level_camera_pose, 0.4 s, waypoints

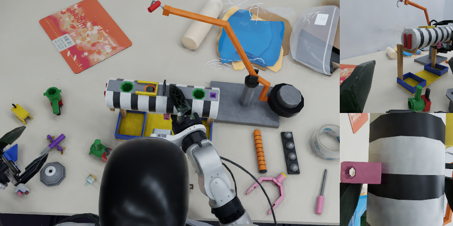R 8 706 444, -40 0 92, -1 -100 0, 82. L -292 701 331, 71 -21 68, 69 0 -72, 82. Camera 893, 0 87 50, 100 0 0
R502676361460500592499400500082 L427675333571479568569500428082

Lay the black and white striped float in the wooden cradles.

R502676361460499591500400499023
